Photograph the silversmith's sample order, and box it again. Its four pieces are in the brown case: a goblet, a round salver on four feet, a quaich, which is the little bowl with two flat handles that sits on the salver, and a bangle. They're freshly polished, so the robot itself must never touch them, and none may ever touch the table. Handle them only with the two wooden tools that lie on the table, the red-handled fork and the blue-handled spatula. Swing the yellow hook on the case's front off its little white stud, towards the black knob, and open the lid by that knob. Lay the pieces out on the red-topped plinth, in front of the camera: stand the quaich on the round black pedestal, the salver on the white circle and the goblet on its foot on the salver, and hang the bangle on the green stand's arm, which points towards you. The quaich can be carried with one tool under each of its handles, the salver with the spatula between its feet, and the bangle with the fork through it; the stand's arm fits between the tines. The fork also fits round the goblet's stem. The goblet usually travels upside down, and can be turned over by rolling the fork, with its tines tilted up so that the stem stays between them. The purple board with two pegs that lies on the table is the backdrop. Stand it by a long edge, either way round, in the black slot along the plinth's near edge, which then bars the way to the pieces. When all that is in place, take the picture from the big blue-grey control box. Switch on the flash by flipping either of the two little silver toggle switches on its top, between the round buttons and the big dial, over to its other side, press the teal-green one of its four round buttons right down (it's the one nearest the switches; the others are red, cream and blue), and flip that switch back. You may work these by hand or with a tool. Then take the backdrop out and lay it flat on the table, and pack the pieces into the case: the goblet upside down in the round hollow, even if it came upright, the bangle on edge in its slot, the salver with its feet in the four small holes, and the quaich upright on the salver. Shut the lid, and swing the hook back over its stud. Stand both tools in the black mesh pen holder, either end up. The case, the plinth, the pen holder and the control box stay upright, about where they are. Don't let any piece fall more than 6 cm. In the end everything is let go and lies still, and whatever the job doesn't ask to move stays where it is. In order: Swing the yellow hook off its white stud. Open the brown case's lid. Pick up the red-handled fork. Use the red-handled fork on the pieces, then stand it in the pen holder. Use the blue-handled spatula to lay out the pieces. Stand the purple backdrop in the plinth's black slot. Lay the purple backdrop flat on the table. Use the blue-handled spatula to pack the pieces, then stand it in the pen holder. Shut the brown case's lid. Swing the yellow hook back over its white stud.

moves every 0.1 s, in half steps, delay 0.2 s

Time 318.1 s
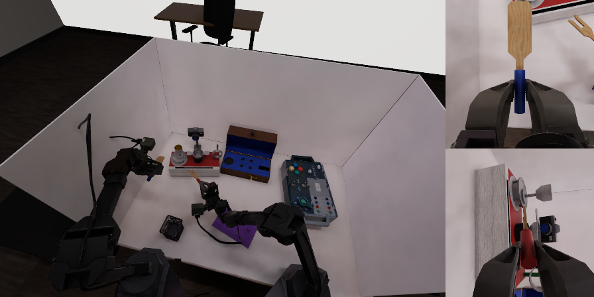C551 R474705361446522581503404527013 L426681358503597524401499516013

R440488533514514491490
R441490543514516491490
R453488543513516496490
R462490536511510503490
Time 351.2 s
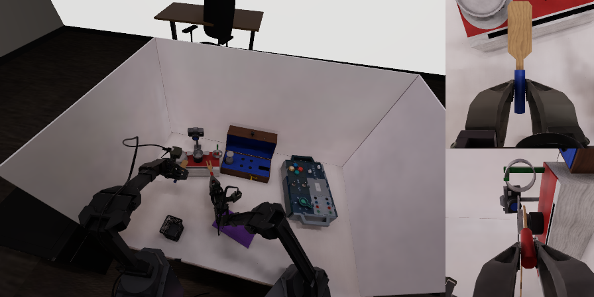C551 R491708372475505597503600496014 L448711372508596529403501524013

R499504507 L500504508
R500508517 L502506516
R503510514 L502504513
R500508514 L503504511
R496506513 L502504513499502499490
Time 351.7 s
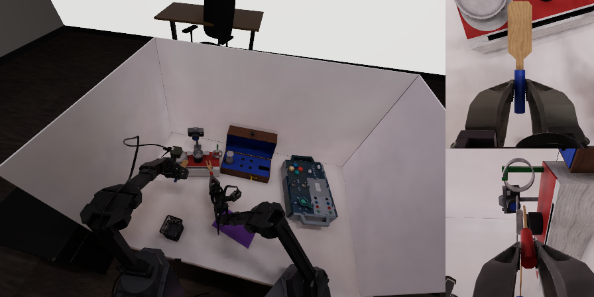C551 R491709374475505597503600496014 L448712374508596528403501524013

R496506513 L504504513
R496506513 L503504511
R497506514 L503504511
R497504511 L503504511
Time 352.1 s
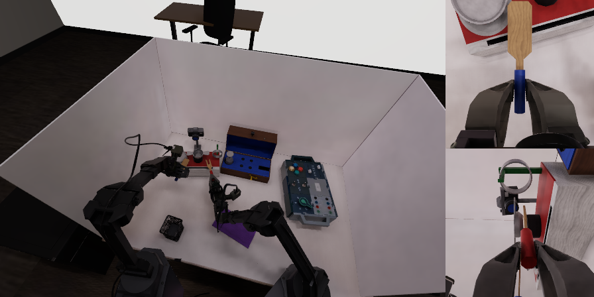C551 R490711376475505597503600495014 L449712376508596528403501524013

R499502507 L502502507
hold
hold
hold
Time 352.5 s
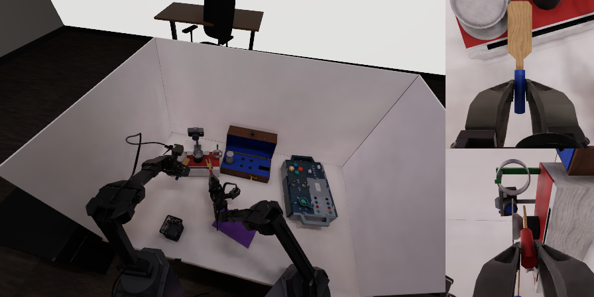C551 R490711377475505597503600495014 L449713377508596528403501524013

hold
R499502510 L503500508
R496506518 L509502517
R498504525 L507502524
R496500527 L507502527
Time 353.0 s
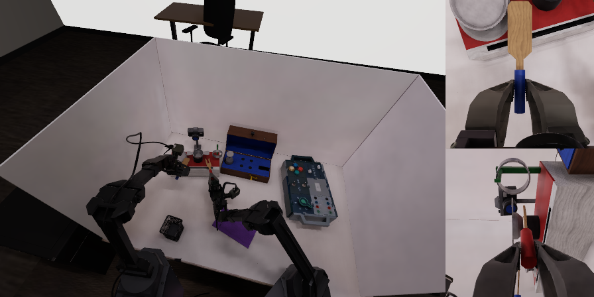C551 R489712379475505597503600495014 L449713379508596528403501525013

R498500525 L509502528
R493496524 L509500528
R496496516 L507500518
R497498514 L506498517
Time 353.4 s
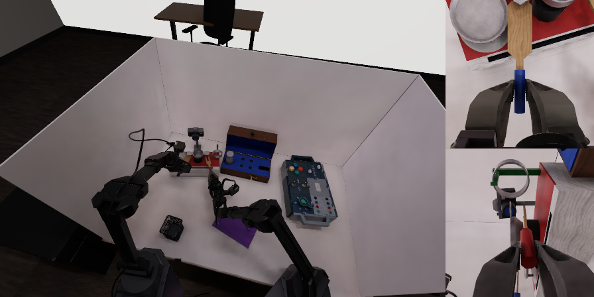C551 R489712383475505597503600495014 L450713383508596528403501525013

R497498514 L507500515
R496496516 L505500518
R499496513 L506498514
R497494511 L504498507
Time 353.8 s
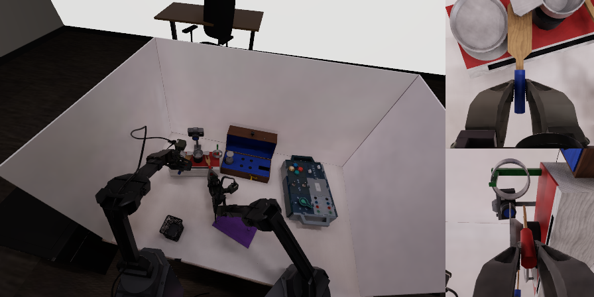C551 R488713385475505597503600495014 L451714386508596528403501525013

R495492514 L501498504
R495492514
R497494511
R499496504
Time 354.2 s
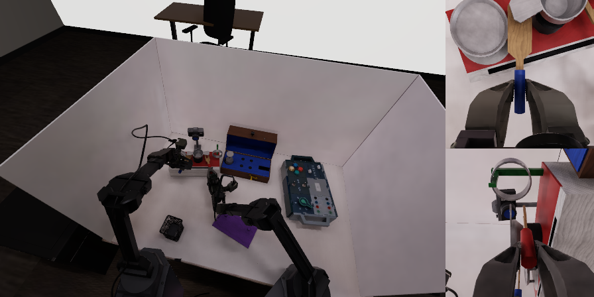C551 R487712387475505597503600495014 L451714387508596528403501525013

R500496503
R500494503
R500494503 L503496500
R499494501 L503496500
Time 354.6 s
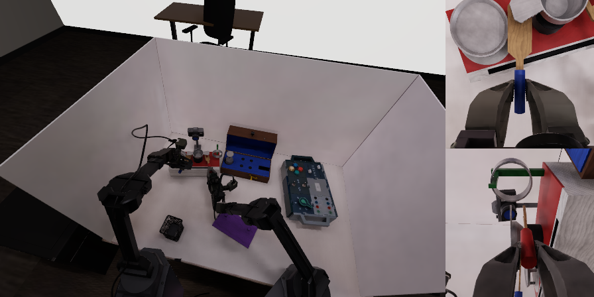C551 R487712388475505597503600495014 L451714387508596528403501525013

hold
R500496500
R500496500
R500496500
hold
R501496501
R500496500
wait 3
R500496500
hold
hold
R501496499 L499494501501498499490
R503494497 L500488503504500499490
R503490497 L500484500
R501482496 L500482497501500499490
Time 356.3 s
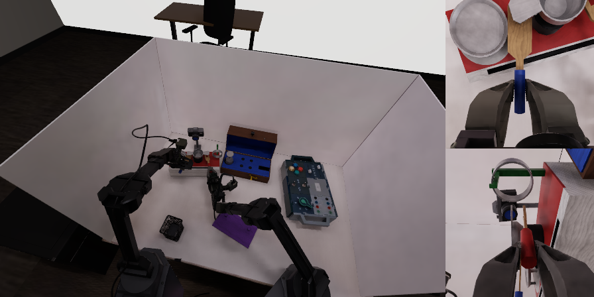C551 R487712388475505597503600495014 L452713388509596528403501525013

R501478496 L500484494
R500476497 L500486494
R499476496 L499484499
R499478496 L499478501
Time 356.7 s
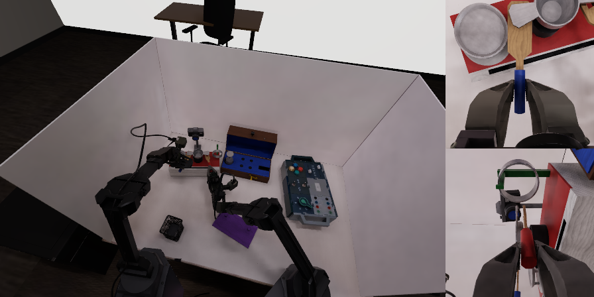C551 R488709388475505597502600496014 L452710387509595529403502525013

R494476494 L494470503
R491468494499500499490 L489464506
R473478496 L472474503
R456492496 L456488499500498500490
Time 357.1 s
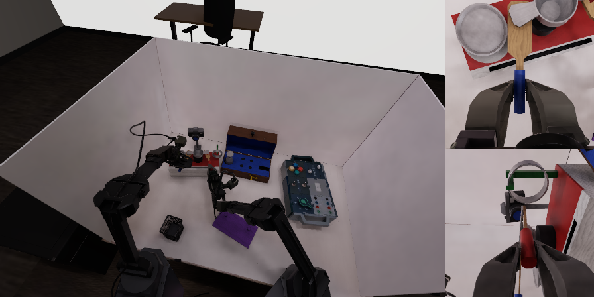C551 R488705388476505597503600496014 L452707386509596528403502525013

R443496495 L446496501
R440506492 L448502499
R442512494 L449508498
R445514494 L452512495497500500490
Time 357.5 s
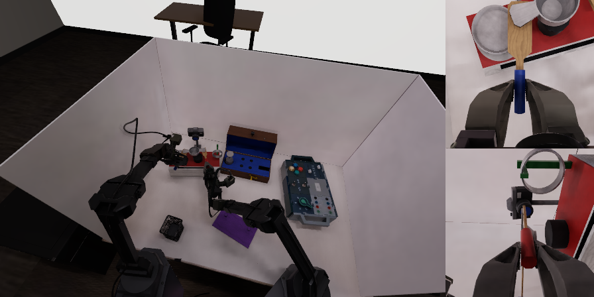C551 R482702389477504597503600496014 L446705387509595528403502524013

R445512494 L452510501
R442512494 L451508505
R443510495 L452508506
R445512494 L452510506
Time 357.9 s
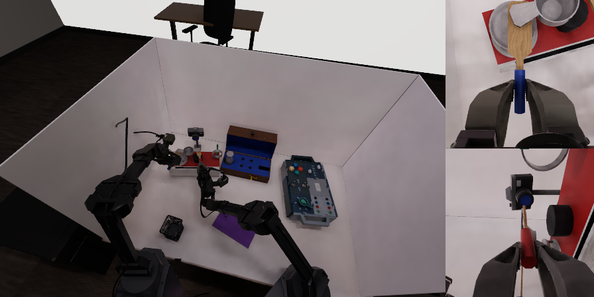C551 R474703389477505597503600496014 L437705387509596528403502525013

R459510494 L467512502
R460508492 L470514502
R466508495 L473512502
R465508493 L470512502
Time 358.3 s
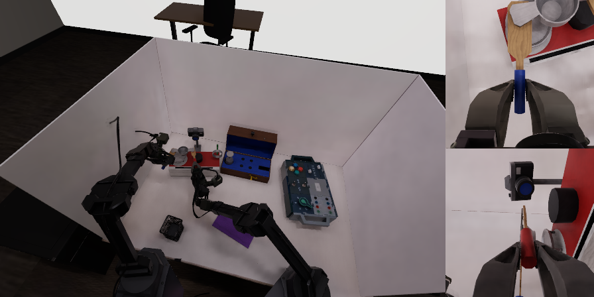C551 R468703389476505597503600496014 L431705388509595528403502524013

R466508492 L476512502
R469508492 L480510503
R472506495 L482508505500500500490
R470504496 L480510503
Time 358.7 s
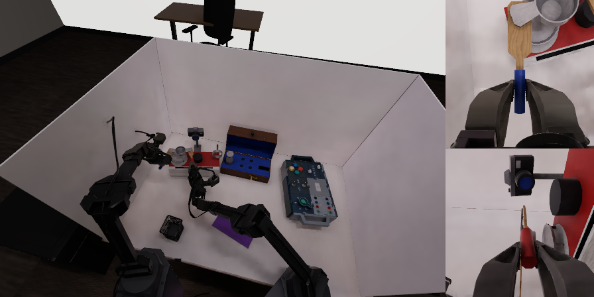C551 R464703390477505597503600496014 L427705388509596528403502524013

R469504495 L477508506
R473506493 L482508505
R477506492 L487510504
R483506492 L493510502
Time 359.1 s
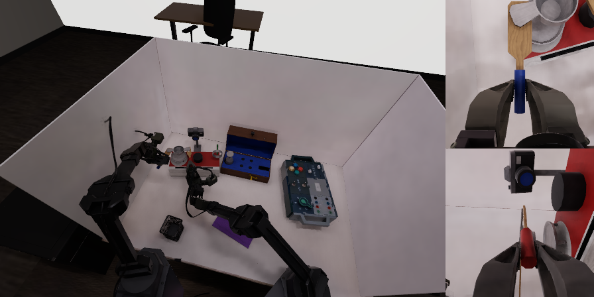C551 R462703390477505597503600496014 L425704388509595529403502524013

R486506492 L496512501
R486508492 L496512501
R486506492 L496512501
R486504492 L494506503
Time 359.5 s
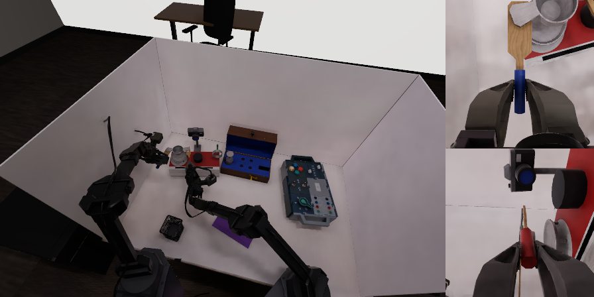C551 R461703390477505597503600496014 L425705388509595529403502524013

R491502494 L499506501
R496502496 L500502500
hold
hold
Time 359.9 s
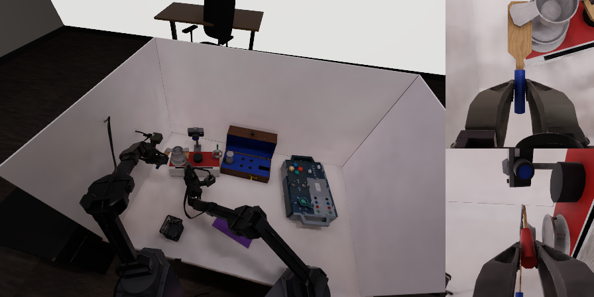C551 R460704389475505597503600495014 L424706388509595528403502524013

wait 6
R501508499 L500506494
R504514499499500499490 L501510490497500500490
R506524497 L500520489
R507530496 L500528492500500500490
R506528497 L503534491
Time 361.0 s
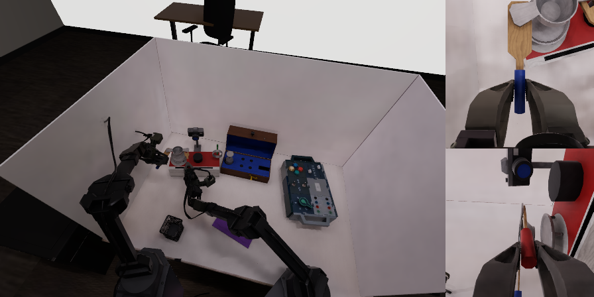C551 R459705389475505597504600495014 L424706388509595529403502524013

R504522499 L501532490
R501516499 L503528489
R500512500 L503526489
R500512500 L501524490496500499490
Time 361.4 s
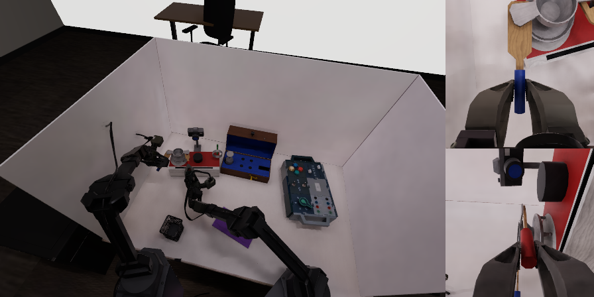C551 R460709388475506597505600495014 L424711388509595530403502524013

R501510501 L503520491
R500508500501500504490 L500516494
R500504503 L501512501
R500504503 L499510501
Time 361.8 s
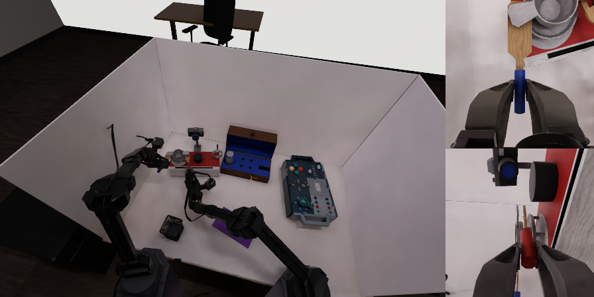C551 R460712388475506597505600495014 L424713388509595529403502524013

L500504500
hold
R501496501
R501494501
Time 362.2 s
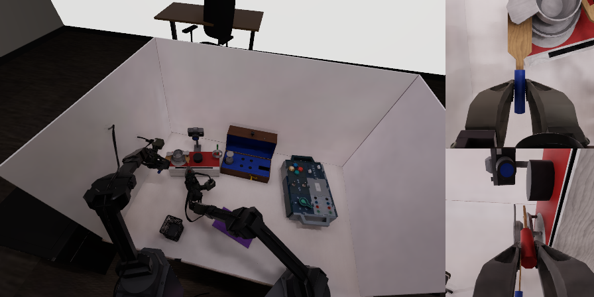C551 R460713388475506597504600495014 L424715387509596528403503524013

hold
hold
hold
R501492501 L500492503504500501490
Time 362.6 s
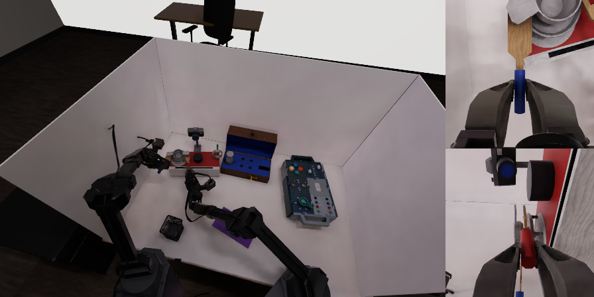C551 R460712388475505597503600495014 L424715387509596528403503524013

R503490500 L500482506
R507490490 L494484494
R510488481501500501490 L487486482
R511482474 L484486473
R508480469 L481490468
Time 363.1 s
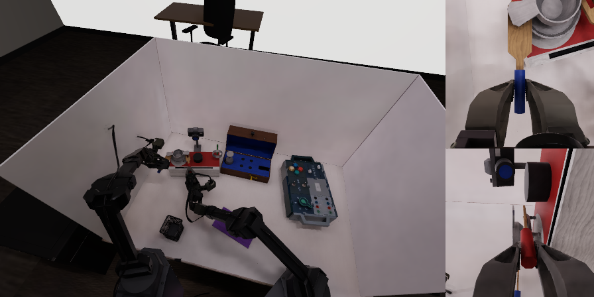C551 R461713388475506597504600495014 L424714388509595529403502525013

R507480467 L482494464
R509482467 L484492465
R511480469 L485494463
R512482470 L487494462
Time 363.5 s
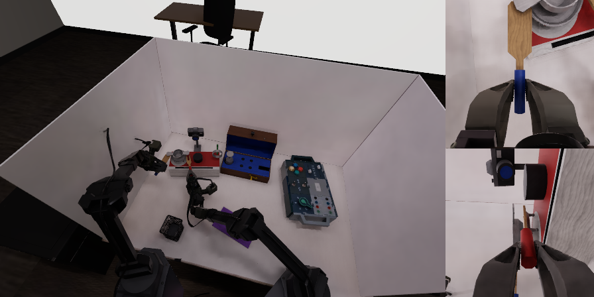C551 R462713383475505597503600495014 L421714383509595529403502525013

R511482469 L489492462
R512484467 L490494465503496500490
R515484464 L521498467506490500490
R518484459 L553504465506484500490
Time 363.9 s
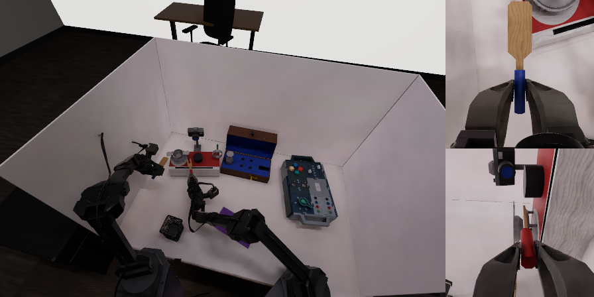C551 R464713377475505597503600496014 L419713377509595530403501525013

R526488464504496487490 L573504468507482498490
R532486473508490474490 L581506465504484499490
R538486487511488466490 L573506465506482497490
R541486498511486463490 L569508464506482497490
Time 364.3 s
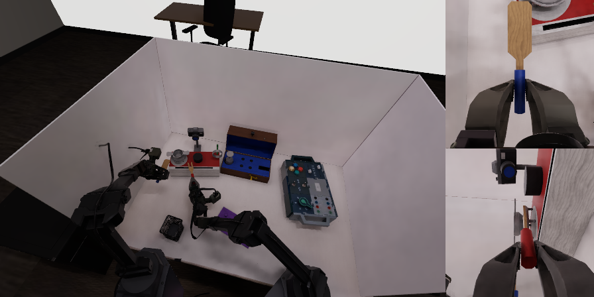C551 R467712370472505596509600498014 L428713373506594534401502512013

R547486506511486463490 L569510464504482499490
R547488506512486464490 L570512465504484499490
R547488506512486464490 L546532478499490501490
R544490504514484463490 L521548490494494503490
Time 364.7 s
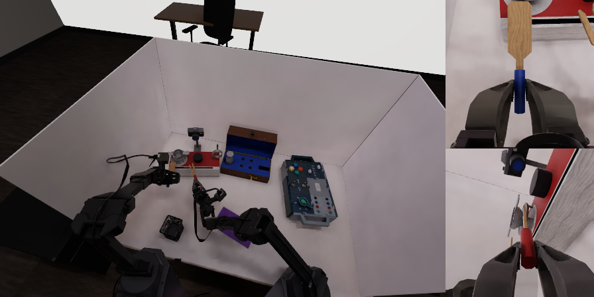C551 R472710369463505593530595507014 L440715368503593538400504498013

R547488504515484464490 L501542493494496503490
R550490503515484464490 L500526492
R548488502515484464490 L501514493
R548488502516484466490 L501514490
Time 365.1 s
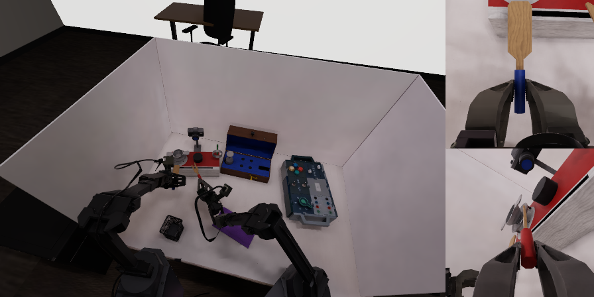C551 R478709369454506588548585520014 L442719368501593538400503495013

R550490501516484466490 L501512490
R548492499514486469490 L503512489
R537494499510492479490 L501510490
R531494500508492483490 L501508493
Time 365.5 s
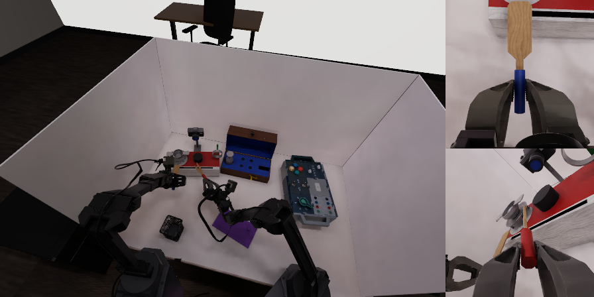C551 R483707369445507583561571534014 L442719367500593537400502495013

R530498498508492483490 L501504496
R533498501508494483490
R534498502507496484490
R527498501504498490490
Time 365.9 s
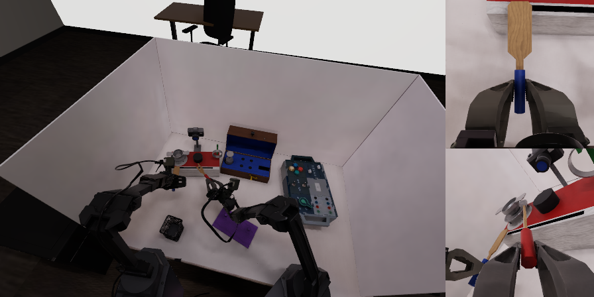C551 R486706368441508580565564542014 L443720367500593536400502495013

R524498498508492486490
R527498495511488480490
R528494500511490483490
R524500501504496490490
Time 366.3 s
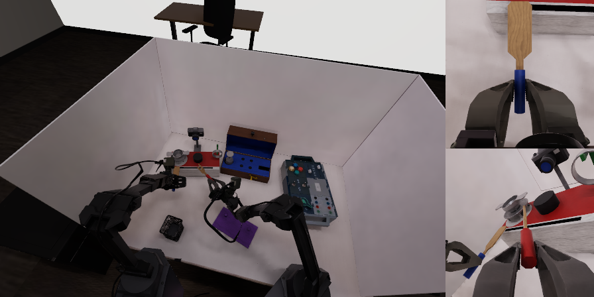C551 R488705368436509576567554551014 L443720366500593536400502495013

R518502501
R514504500
R513502501
R514502503
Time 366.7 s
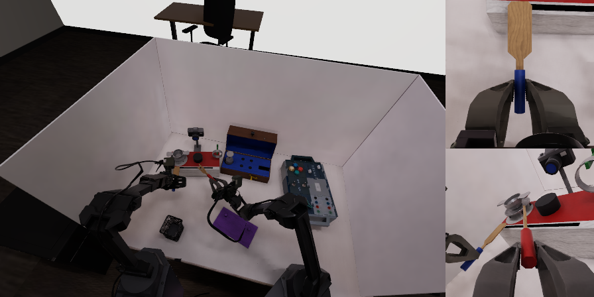C551 R489705368433509574567551554014 L443721366500593536400502495013

R514504500
R513502501
R509500503
R506500503
hold
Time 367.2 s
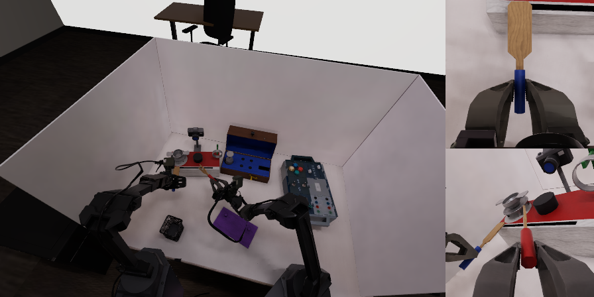C551 R490705367434510575568550553014 L443721366500593536400502495013

hold
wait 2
L500502506
L500500514499500501490
L500500520
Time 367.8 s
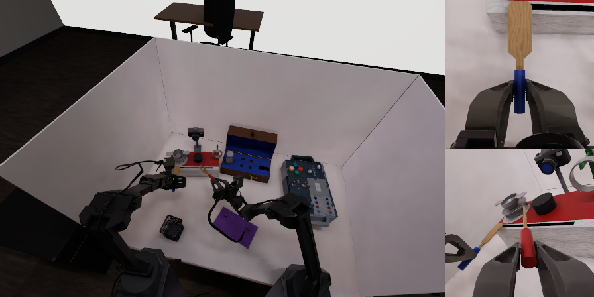C551 R491705368435510575568550553014 L443721366500593536400502495013

L502498524
L502496521
L503494523
L502494524
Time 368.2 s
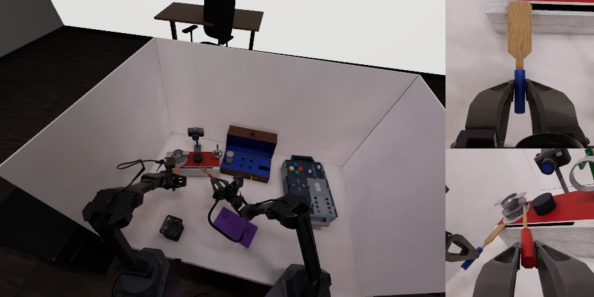C551 R491705368435510575568550553014 L443722368500594534400502495013

L502496521
L503494517
L500492514
L500492511
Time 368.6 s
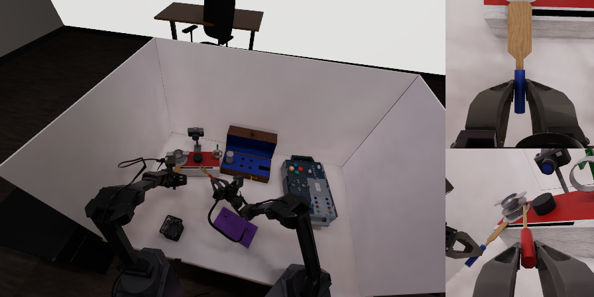C551 R491705368435510575568550553014 L443723370500594534400502495013

L502492510
L502492510
L500494506
L500496503
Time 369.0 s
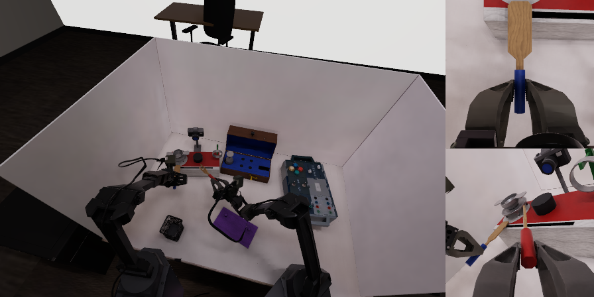C551 R491705368435510575568550553014 L443722370500594535400502495013

L500496503
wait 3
L499500513
L498500525
L498504531
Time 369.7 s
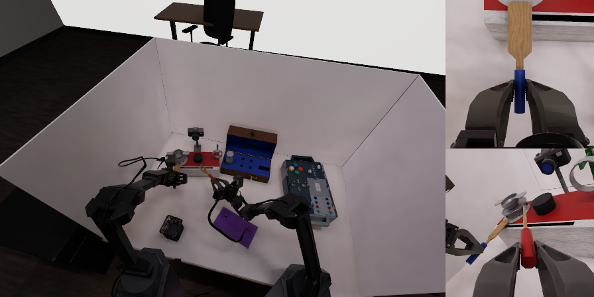C551 R491705368435510575568550553014 L443721372500593536400502495013

L496506533
L495504534
L495504534
L492504534
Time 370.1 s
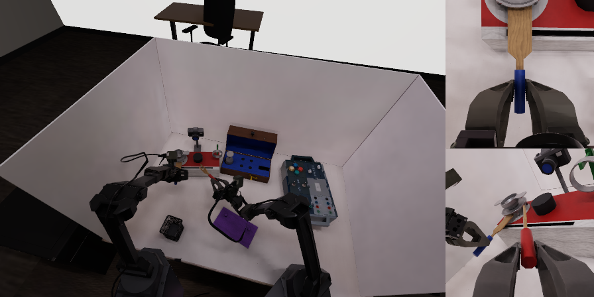C551 R491705368435510575568550553014 L444721377500593536400502496013

L493502535
L491504533
L493504527
L493502524
